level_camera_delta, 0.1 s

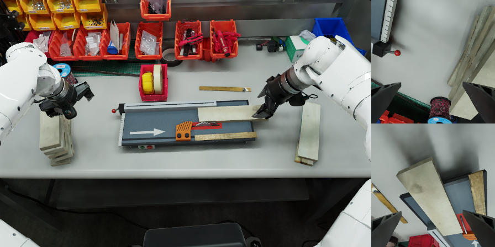R 204 753 596, -42 88 20, -35 4 -93, 81. L -385 711 579, -7 93 37, -87 12 -47, 81. Camera 874, -3 82 57, 100 4 0

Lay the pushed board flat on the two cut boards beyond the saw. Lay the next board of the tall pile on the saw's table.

R483501505500488499500 L468499495500507504499
